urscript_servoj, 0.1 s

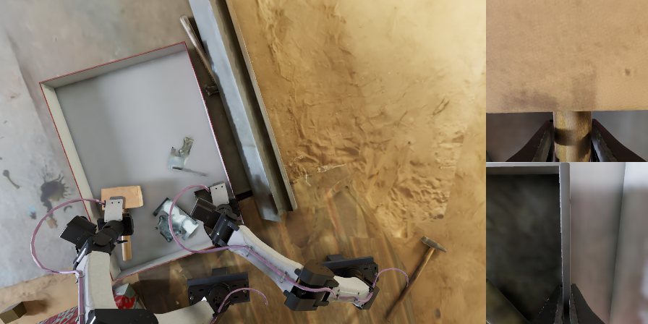R joints 57 152 119 -54 2 46, 277 191 52, 6 2 -100, 20 -98 -1, 3. L joints 51 131 77 -28 5 53, 270 547 50, 15 5 -99, -4 -100 -5, 25. Camera 475 166 904, -6 -7 -100, -9 -99 8
servoj([1.0006, 2.6596, 2.0842, -0.9506, 0.0374, 0.7995]) # right
rq_move(246) # right
servoj([0.8973, 2.2840, 1.3370, -0.4965, 0.0852, 0.9322]) # left
rq_move(185) # left

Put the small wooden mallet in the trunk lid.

servoj([1.0050, 2.6921, 2.0804, -0.9318, 0.0369, 0.7928]) # right
rq_move(255) # right
servoj([0.9058, 2.3221, 1.3376, -0.4820, 0.1464, 0.9426]) # left
rq_move(255) # left
